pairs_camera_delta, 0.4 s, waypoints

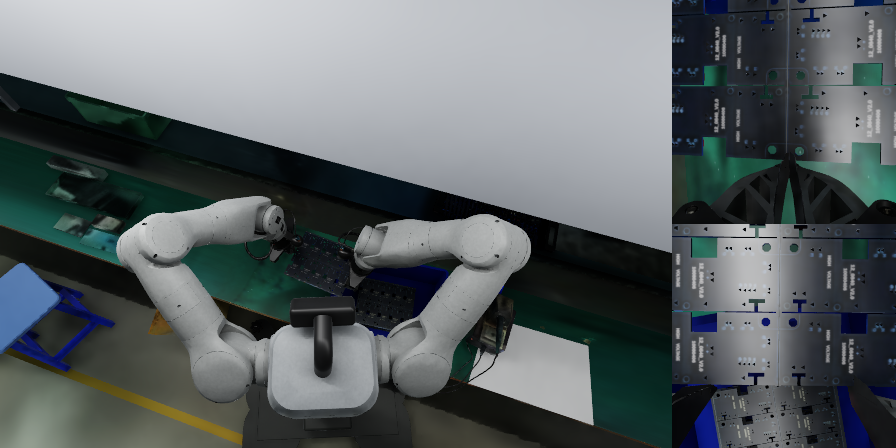R 53 159 1180, -20 40 89, 39 -81 45, 82. L -139 88 1217, 24 42 88, -36 87 -32, 5. Camera 1321, 1 -48 -88

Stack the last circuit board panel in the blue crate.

R: position x=+16 y=+4 z=-3 rotation rx=+0.4 ry=-1.2 rz=+1.1 | L: position x=+36 y=+12 z=-4 rotation rx=-0.6 ry=+0.3 rz=-0.8 grip=-1
